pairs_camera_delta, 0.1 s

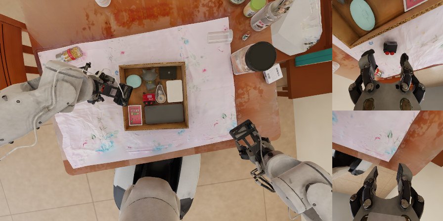R 284 106 610, -10 -27 96, 82 -56 -7, 53. L -228 -81 617, 4 -11 99, -34 93 12, 67. Camera 706, 0 13 -99

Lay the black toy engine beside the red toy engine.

R: position x=+0 y=+0 z=+0 rotation rx=+0.0 ry=+0.0 rz=+0.1 grip=-1 | L: position x=-8 y=+1 z=+1 rotation rx=+0.1 ry=-0.6 rz=+1.4 grip=+1
